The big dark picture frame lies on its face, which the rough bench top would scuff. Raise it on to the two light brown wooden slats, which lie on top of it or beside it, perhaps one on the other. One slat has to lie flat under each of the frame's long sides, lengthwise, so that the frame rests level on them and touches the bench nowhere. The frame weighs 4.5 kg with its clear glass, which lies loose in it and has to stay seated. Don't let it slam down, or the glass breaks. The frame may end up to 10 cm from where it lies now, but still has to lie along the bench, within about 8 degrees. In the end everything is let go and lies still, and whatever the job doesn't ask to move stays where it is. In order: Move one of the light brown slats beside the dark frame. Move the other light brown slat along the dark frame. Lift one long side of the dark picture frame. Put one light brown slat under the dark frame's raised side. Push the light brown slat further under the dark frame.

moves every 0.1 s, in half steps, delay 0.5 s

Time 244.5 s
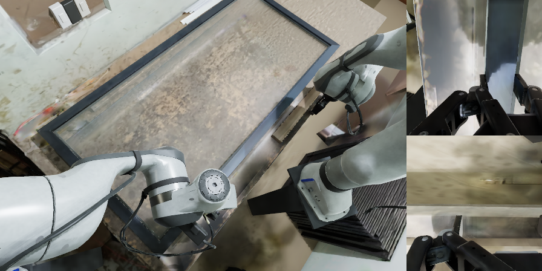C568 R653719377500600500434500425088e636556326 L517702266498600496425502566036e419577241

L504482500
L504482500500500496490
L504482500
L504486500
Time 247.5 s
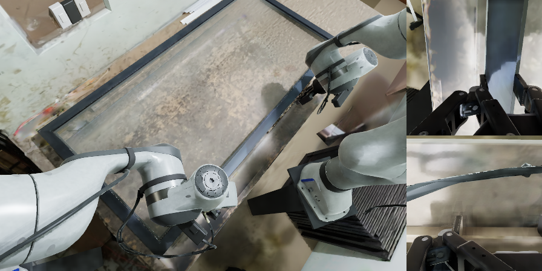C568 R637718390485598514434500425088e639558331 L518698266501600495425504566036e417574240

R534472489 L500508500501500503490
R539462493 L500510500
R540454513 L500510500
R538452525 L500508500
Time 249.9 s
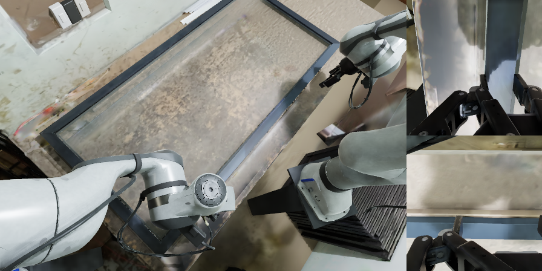C568 R656698401485598514434500425088e642552315 L518706266501600498425502566036e420577240

L499514502
L499510502
L499506502
L501506503
L501506503
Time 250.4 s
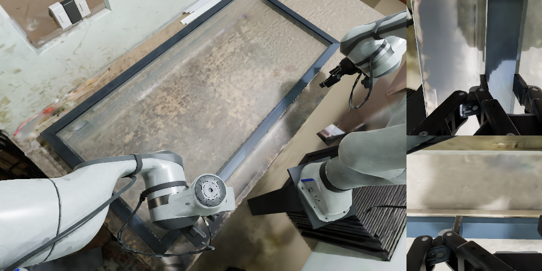C568 R656698400485598514434500425088e642552315 L518707266501600499425501566036e420578240

L501506503
L501506503
L501506503
L501506503
L501506503
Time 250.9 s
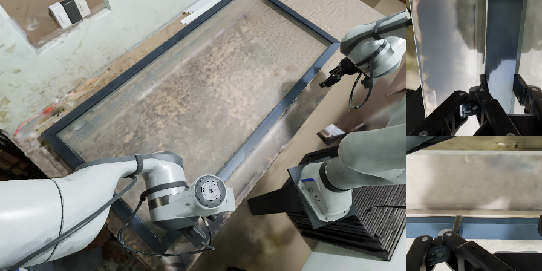C568 R656698400484598514434500425088e642552315 L518707266500600499425501566036e420578240

L501506503
L501506503
L499502502503500499516
L500498500503500499516
L500498500503500499516
L493500502499500502511
L490486505
L490468505
L479438499499500502506
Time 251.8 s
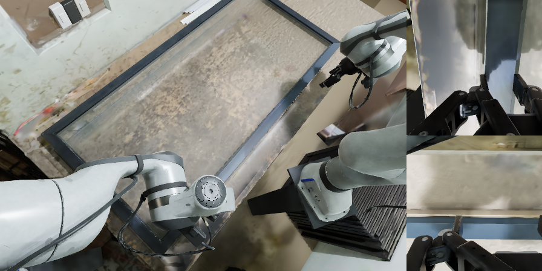C568 R656698400484598514434500425088e642552315 L519707266501600500425501566041e420578240

L467424496499500502506
L451428494499500502517
L443442493499500502512
L451466494497500501510
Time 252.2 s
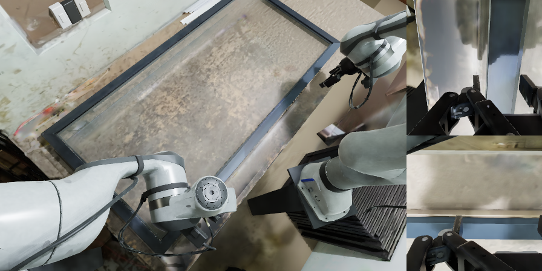C568 R656698400484598514434500425088e642552315 L519703266501600500425501566052e418576239

L463476497
L479494499
L485502499
L490506498
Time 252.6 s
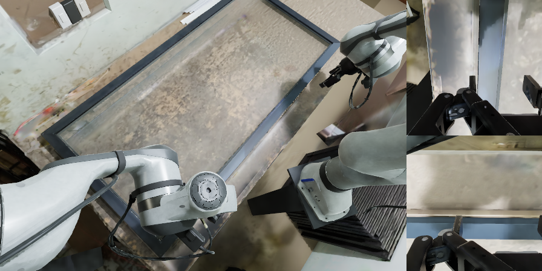C568 R656698400484598514434500425088e642552315 L513688265501600501425501566069e411568235

L491506501
L491506501
L491506501
L494504500
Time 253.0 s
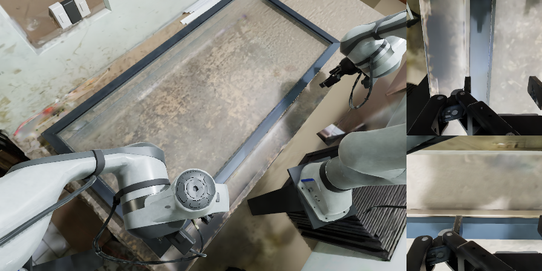C568 R656698400484598514434500425088e642552315 L509684264502600500425501566070e407564233

hold
hold
hold
hold
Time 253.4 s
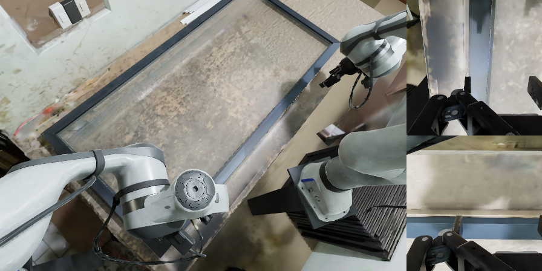C568 R656698400484598514434500425088e642552315 L509685264501600500425501566070e406564233

hold
hold
hold
hold
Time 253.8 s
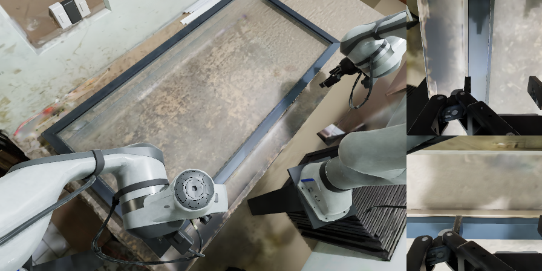C568 R656698400484598514434500425088e642552315 L508685264501600499425501566070e406564233

hold
hold
hold
hold
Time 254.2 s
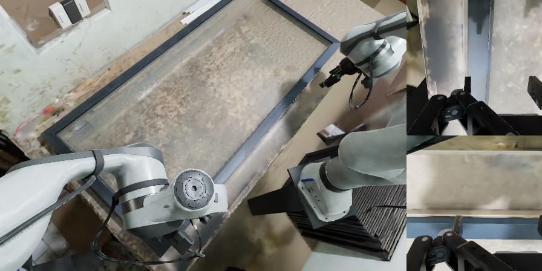C568 R656698400484598514434500425088e642552315 L508685264501600499425501566070e406563233

hold
hold
hold
hold
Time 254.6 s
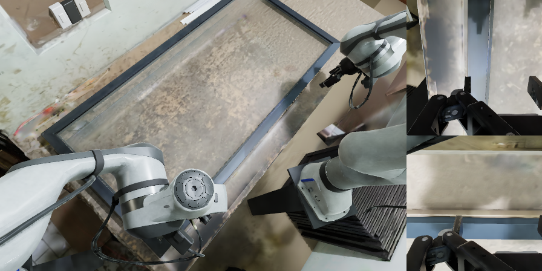C568 R656698400484598514434500425088e642552315 L508685264501600499425501566070e406563233

done
